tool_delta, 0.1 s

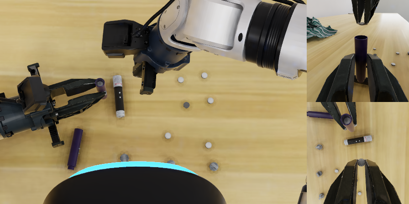R -8 735 274, -36 93 1, 6 1 100, 8. L -66 773 258, 95 0 32, 32 -1 -95, 12. Camera 842, 1 95 30, 100 -1 0

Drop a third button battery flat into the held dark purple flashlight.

R518492501500502501495 L500500500500500500488
